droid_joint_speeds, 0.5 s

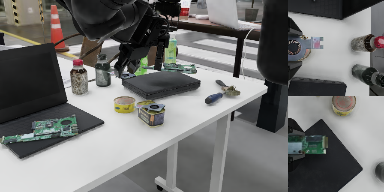R joints -84 -26 104 -63 -86 64 9, 528 -177 119, 4 13 -99, 65 -76 -7, 36. L joints -55 18 -76 -83 115 22 77, 511 -1 135, 46 5 -89, 6 -100 -2, 50. Camera -190 567 413, 68 -63 -37, -68 -73 0

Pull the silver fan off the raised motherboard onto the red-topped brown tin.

[-0.08, 0.05, 0.32, -0.04, 0.49, -0.29, 0.59, 0.81, 0.12, -0.15, -0.12, 0.42, -0.20, -0.11, -0.35, 0.67]
